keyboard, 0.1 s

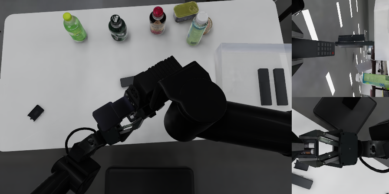R -30 598 83, -20 97 -14, -57 0 82, 0. L -39 645 81, 80 -29 53, -55 0 83, 38. Camera 853, -2 98 20, 100 2 0

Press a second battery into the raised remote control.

R> a2 f4 s1 L> x16
